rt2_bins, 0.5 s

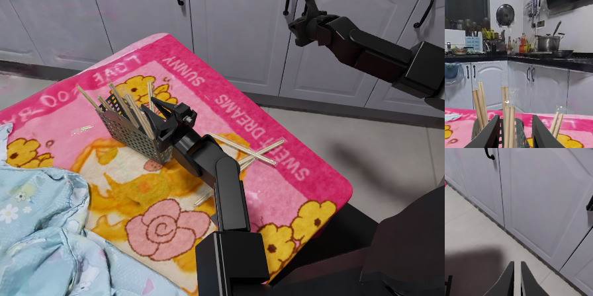R 520 -386 140, 86 -25 -44, -27 -96 2, 5. L 555 120 195, 96 -2 28, -2 -100 0, 25. Camera 114 388 739, 38 -43 -82, -75 -66 0

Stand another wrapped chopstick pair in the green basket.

0 126 175 122 132 158 142 204 121 160 122 125 164 133 188
